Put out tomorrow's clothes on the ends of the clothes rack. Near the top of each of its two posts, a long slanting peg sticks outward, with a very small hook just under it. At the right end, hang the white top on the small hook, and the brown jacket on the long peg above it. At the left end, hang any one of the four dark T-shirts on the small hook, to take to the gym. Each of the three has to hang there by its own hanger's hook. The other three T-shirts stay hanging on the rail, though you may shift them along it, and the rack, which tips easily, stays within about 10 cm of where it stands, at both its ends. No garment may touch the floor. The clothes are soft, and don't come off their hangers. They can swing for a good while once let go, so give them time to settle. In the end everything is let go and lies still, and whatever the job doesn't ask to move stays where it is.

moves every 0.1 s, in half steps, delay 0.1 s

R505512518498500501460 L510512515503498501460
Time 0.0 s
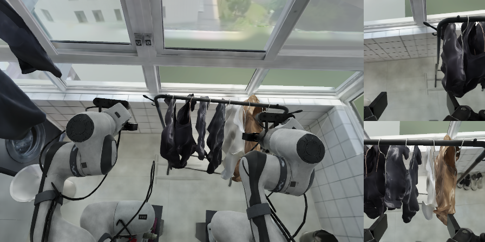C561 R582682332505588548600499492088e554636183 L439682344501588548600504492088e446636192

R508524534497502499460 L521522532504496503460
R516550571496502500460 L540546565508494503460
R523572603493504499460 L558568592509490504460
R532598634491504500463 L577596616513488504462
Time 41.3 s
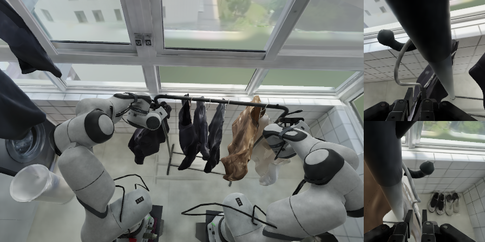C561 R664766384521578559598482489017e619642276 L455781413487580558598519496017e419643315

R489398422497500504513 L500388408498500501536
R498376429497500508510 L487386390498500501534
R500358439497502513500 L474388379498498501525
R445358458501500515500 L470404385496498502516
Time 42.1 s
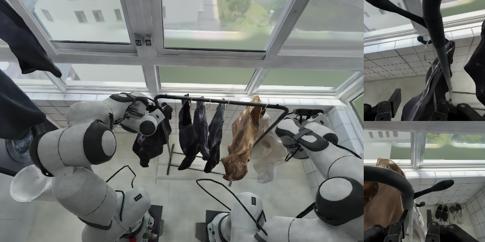C561 R655728381515572568599490489030e608623253 L453758395488580559598519495053e429621294

R319508520499496516500 L501492470
R369512515500500513500 L502496474
R406512510498502510500 L503494476
R446514496496504506500 L502494481
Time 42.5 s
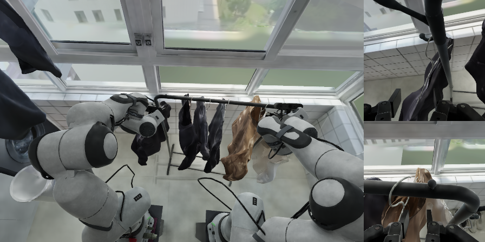C561 R629726388506571570600498494030e603620254 L453757393487580559598519495053e431619292

R471512488496504505500 L500492487
R484514481495504503500 L499494494
R486512482495504503500 L499496498
R486512482495504503500
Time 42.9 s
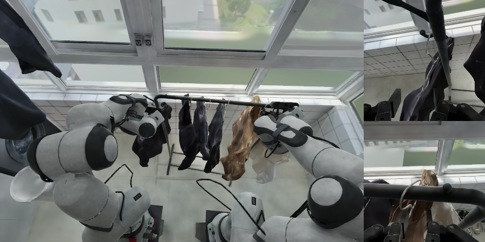C561 R626726389505570571600499494030e603620256 L453756391487580558598518496053e431618290

R486514482495504503500
R488512481
R493508486 L501504502
R499504489 L501504502
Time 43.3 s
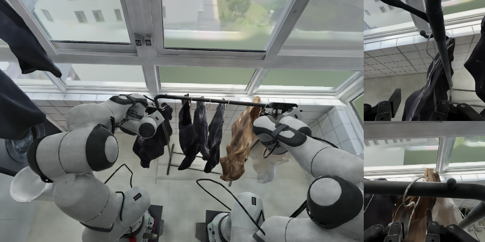C561 R624727388504571570600501493030e602620256 L453756391487580558598519495053e432618290

R504500494 L501504502
R503498496 L501504502
R502498499 L501504502
L501504502
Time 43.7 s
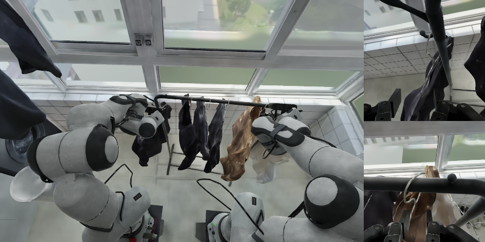C561 R624728386506572569600500492030e600619256 L453756391487580558598519495053e432618290

L501504502
L501504502
hold
hold
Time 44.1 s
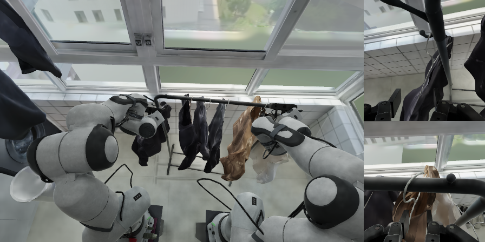C561 R624728386506572569600500492030e600619256 L453756391487580558598519495053e432618290

hold
L500500504
L500498504
L500498504
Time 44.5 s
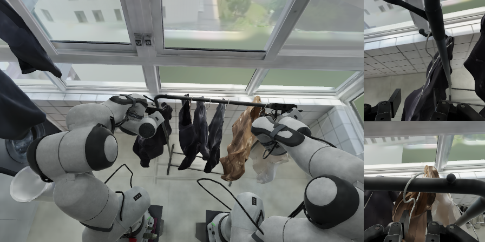C561 R624728386506572569600500492030e600619256 L453757390488581558598519495053e431618290

L500498504
hold
hold
hold
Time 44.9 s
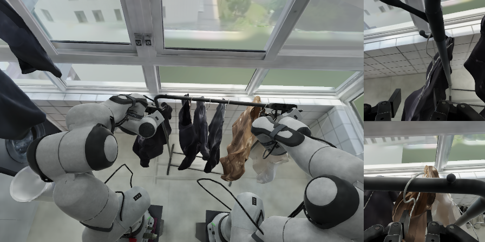C561 R624728386506572569600500492030e600619256 L453756391488580558598519495053e431618290

hold
hold
hold
hold
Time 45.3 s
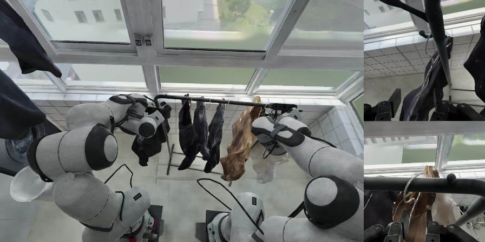C561 R624728386506572569600500492030e600619256 L453756391488580558598519495053e431618291

hold
hold
hold
hold
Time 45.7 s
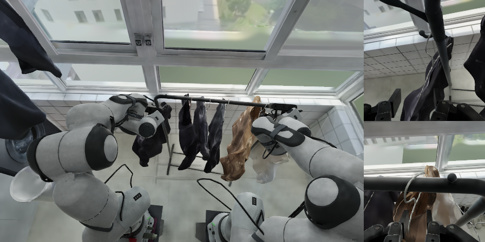C561 R624728386505572569600500492030e601619256 L453756391488580558598519495053e431618291

hold
hold
hold
hold
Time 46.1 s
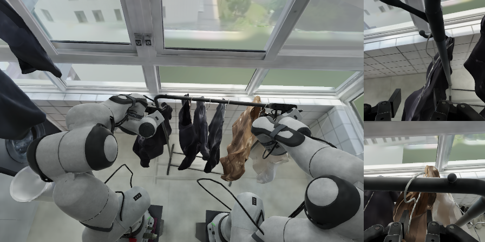C561 R624728386505572569600500492030e601619256 L453756391488581558598519495053e431618291

hold
hold
hold
hold
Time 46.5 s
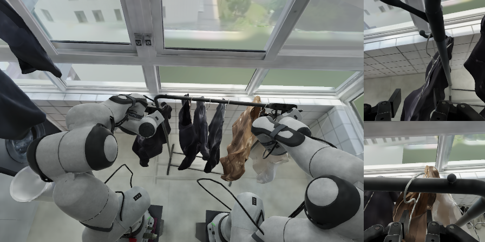C561 R624728387505572569600500492030e601619256 L453756391488581558598519495053e431618291

hold
hold
hold
hold
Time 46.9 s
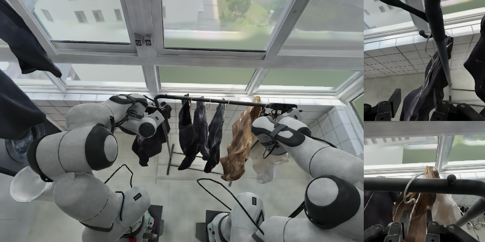C561 R624728387505572569600500492030e601619256 L453756391488581558598519495053e431618291

hold
hold
hold
hold
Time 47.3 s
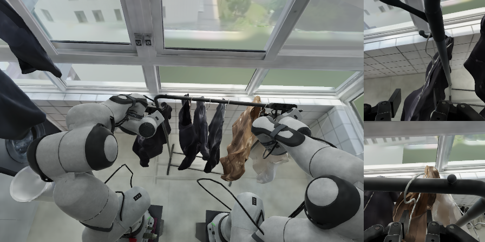C561 R624728387505572569600500493030e601619256 L453756391488581558598519495053e431618291

hold
hold
hold
hold
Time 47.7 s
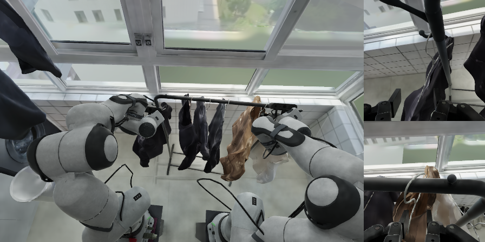C561 R624728387505572569600500493030e601619256 L453756391488581558598519495053e431618291

hold
hold
hold
hold
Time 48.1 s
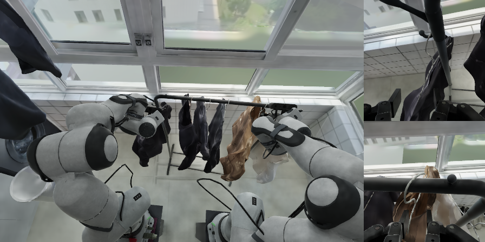C561 R624728387505572569600500493030e601619256 L453756391488581558598519495053e431618291

hold
hold
hold
hold
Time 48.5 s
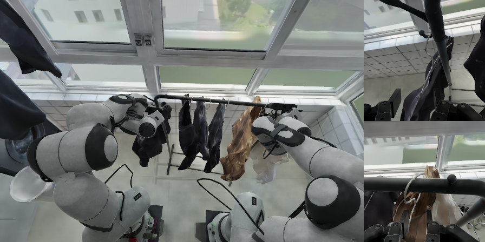C561 R624728387505572569600500493030e601619256 L453756391488581558598519495053e431618291

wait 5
R495516512500506500500
R489530523500514500500
R487548540502522499500
R485556555502530499500
R492556560504530498500
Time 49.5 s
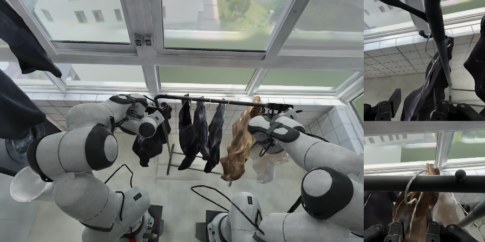C561 R622733390508573568599500489030e600621263 L453756391488581558598519495053e431618291

R503552563504526498500
R517544556504522500500
R532540549504520500500
R533526535504516498500
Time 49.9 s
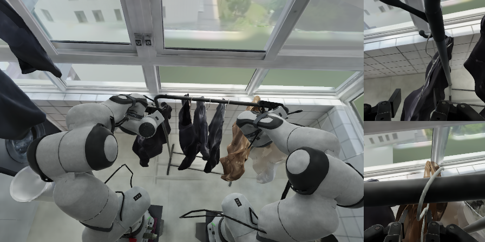C561 R619742398514573567598500480030e598625278 L453756391488581558598519495053e431618291

R529514521504512498500
R522502513504508495470
R519492506504508495470
R520490503504508495474
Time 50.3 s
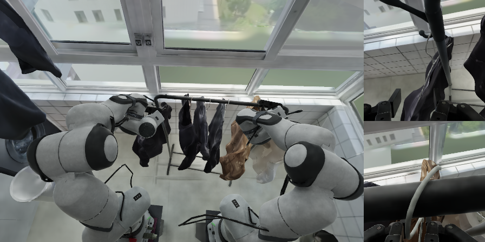C561 R621745401515573566597502477022e600628282 L453756391488581558598519495053e431618291

R515490503504506495483
R511492503503504496493
R508492503503504496495
R506492504502504499495
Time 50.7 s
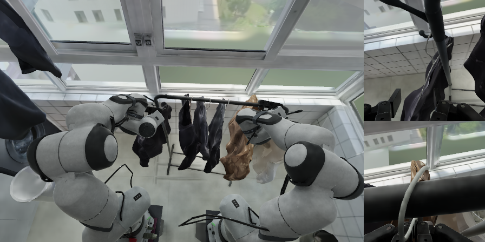C561 R622745401517573567597500475005e600629283 L453756391488581558598519495053e431618291

R506492504502502499495
R505492502
R505492502
R505492502
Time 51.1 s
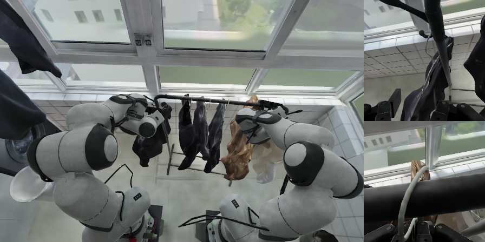C561 R622745401518572567597501474005e600629283 L453756391488581558598519495053e431618291

R504492503
R501482497502496499495
R497470490502492499495
R495460482500486500495
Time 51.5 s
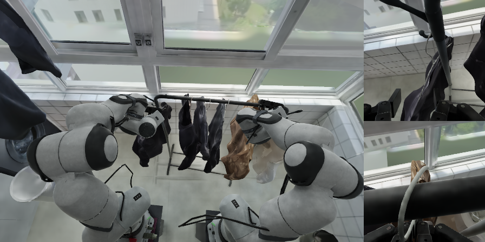C561 R623744401518572567596500474005e600629282 L453756391488581558598519495053e431618291

R492454475500482500495
R486456455497478499495
R481460440496478500495
R476466422495478498495
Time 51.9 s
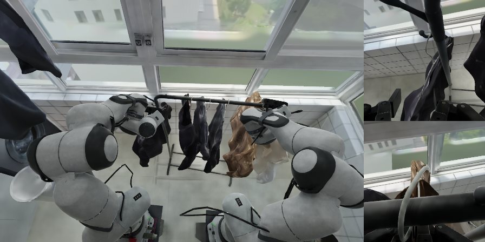C561 R625738400514570570598501479005e603627276 L453756391488581558598519495053e431618291

R472474411493480499495
R471482403492482497495
R468490402490484498495
R470500423490488498495
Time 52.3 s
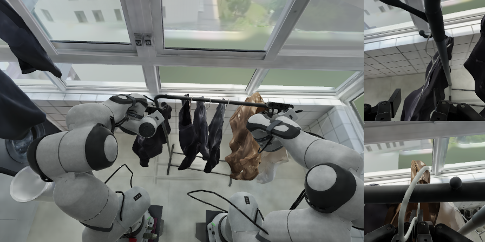C561 R625732392509569572599501486005e606624264 L453756391488581558598519495053e431618291

R470508446490490498495
R469512466490492498495
R469510480493494499495
R471508483493494499495
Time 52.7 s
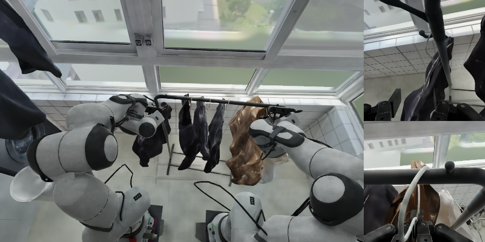C561 R624732386508570571599501489005e605622257 L453756391488580558598519495053e431618291

R476506483493494499495
R483506484493496499495
R491506487
R497504490
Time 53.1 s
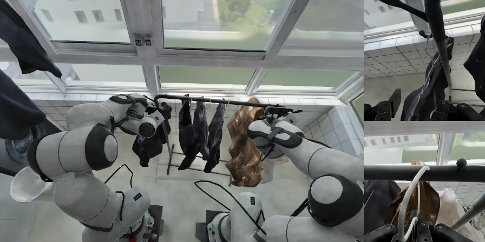C561 R621733384506571570600500492005e604621257 L453756391488580558598519495053e431618291

hold
hold
R502496504
R503498505
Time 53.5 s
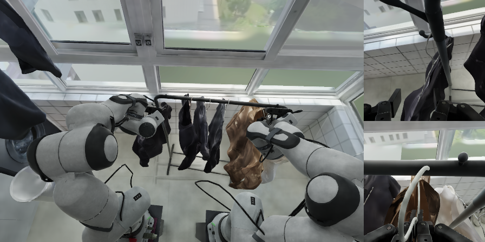C561 R621733383507573569600499491005e602620257 L453756391488580558598519495053e431618291

R502498504
R500498504
R500498504
R500498504
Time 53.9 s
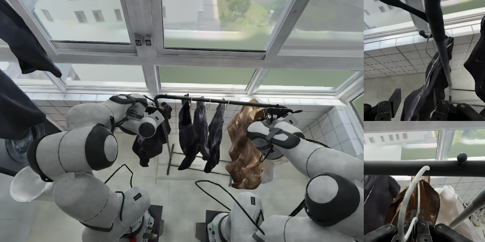C561 R621733383507573569600499491005e602620257 L453756391488580558598519495053e431618291

R500498504
R500498504
R500498504
R500498504
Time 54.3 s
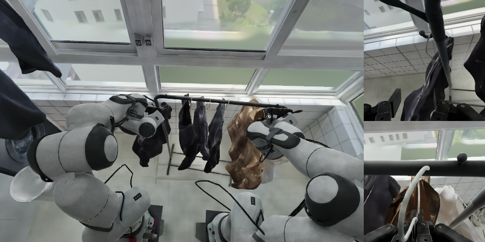C561 R621733383507573569600499491005e602620257 L453756391488580558598519495053e431618291

R500498504
R500498504
R500500504
hold
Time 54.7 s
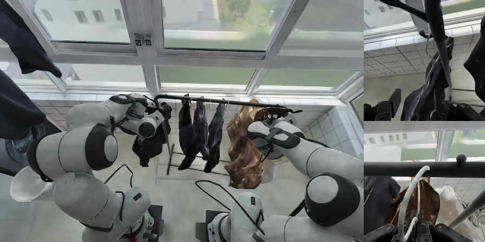C561 R621733383507572569600499491005e602620257 L453756391488580558598519495053e431618291

hold
hold
hold
hold
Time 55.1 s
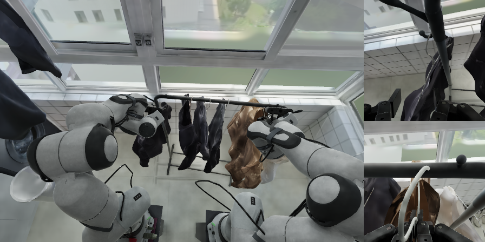C561 R621733384506572569600500491005e602620257 L453756391488580558598519495053e431618291

hold
hold
hold
hold
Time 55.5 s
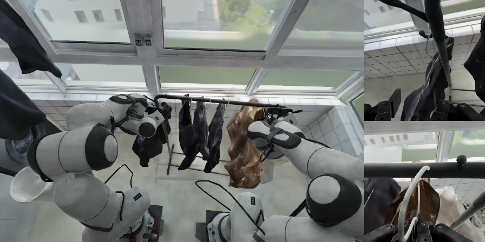C561 R621733384506572569600500491005e602620257 L453756391488580558598519495053e431618291

hold
hold
hold
hold
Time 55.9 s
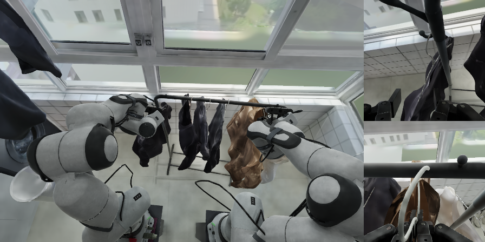C561 R621733384506572569600500491005e602620257 L453756391488580558598519495053e431618291

hold
hold
hold
R502504481
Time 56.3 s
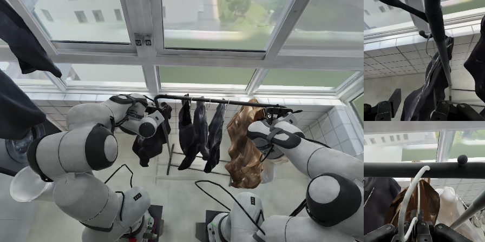C561 R621733384506572569600500491005e603620257 L453756391488580558598519495053e431618291

R503508462500496500495
R507514429498492501495
R504520399498490501495
R506528362497484504495
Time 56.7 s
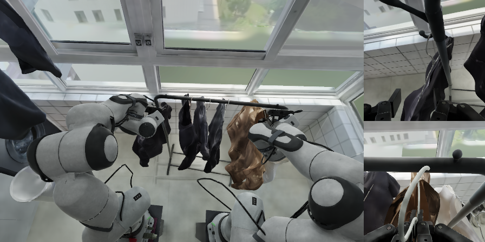C561 R623733380506572569600499493005e603620253 L453756391488580558598519495053e431618291

R505532338497478504495
R507530312497472504495
R510524295498468505495
R514512286503464505495
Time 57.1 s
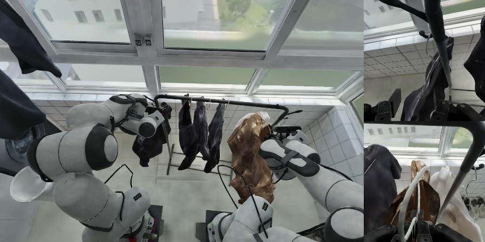C561 R628740356500576565600498503005e604622232 L453756391488580558598519495053e431618291

R515500283505462506495
R518488289510464506495
R520478297512464505495
R525474307511468503495
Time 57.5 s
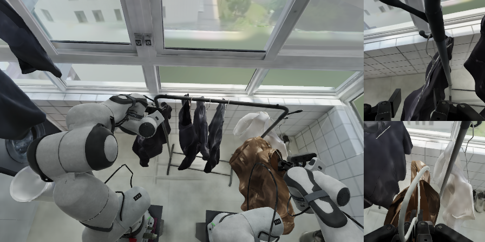C561 R636744320488579561598500520005e593629201 L453756391488580558598519495053e431618291

R533470315511468503495
R544472323508472503495e406574409
R551478328506474504495e434566433
R551482346506478504495
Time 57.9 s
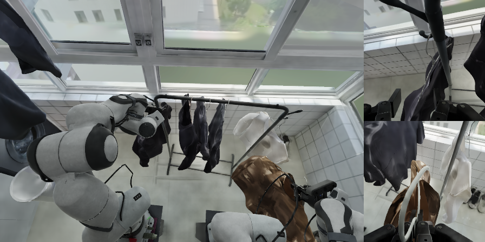C561 R645743289480578560594499533005e576638183 L453756391488580558598519495053e431618291

R551484362505482504495
R545486385505486504495
R541486400505488504495
R552488399505490504495
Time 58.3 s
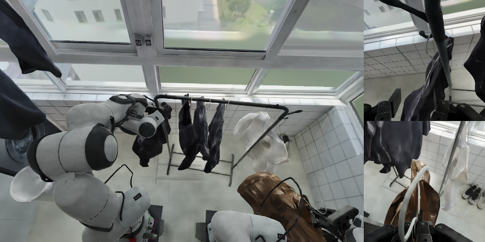C561 R656742265476577559592499539005e572644178 L453756391488580558598519495053e431618291

R564488393503492505495
R577490396504496507495
R586488400504500507495
R597488412505504506495
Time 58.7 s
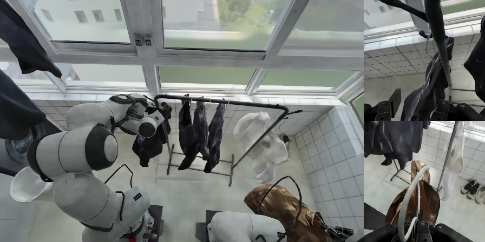C561 R667742246476578558592499540005e575646177 L453756391488580558598519495053e431618291

R606486421505508504495e569552490
R632486437505518504495
R656484449507526505495
R678484497508538507495
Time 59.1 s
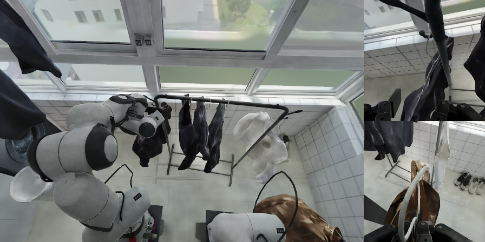C561 R685743231481578559594498533005e585652176 L453756391488580558598519495053e431618291

R692482541508544507495
R679480600508544507495
R661476640510540506495
R625474656510532506495e593530549
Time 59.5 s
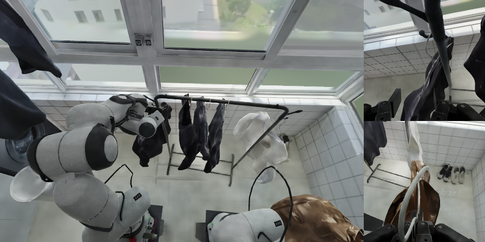C561 R711744233494578562599498513005e600660179 L453756391488580558598519495053e431618291

R597472655510524506495e578522548
R574472644507518505495
R559474634506514504495
R551476644504510503495
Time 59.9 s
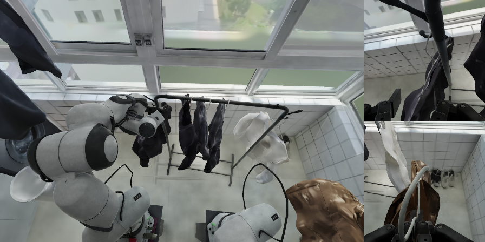C561 R726744255499577564600499502005e613664187 L453756391488580558598519495053e431618291

R545478659504508503495
R536478668503504501495
R529478671
R520478676502498499495
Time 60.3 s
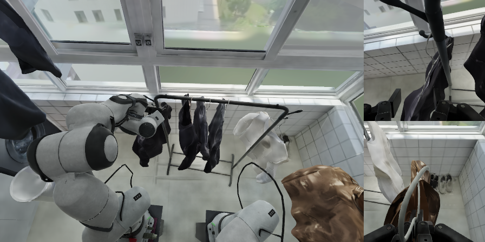C561 R733744277500576565600499500005e622665196 L453756391488580558598519495053e431618291

R515478679502496499495e557518576
R508478696501492497495e558522587
R503476712503490496495
R489474728506490495495
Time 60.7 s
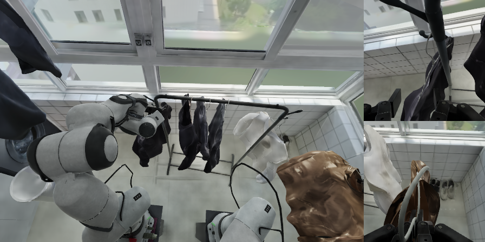C561 R733744303498577564600499505005e630668208 L453756391488580558598519495053e431618291

R478470738507488492495
R456472734506488490495
R440474726506490490495
R420474700503492489495
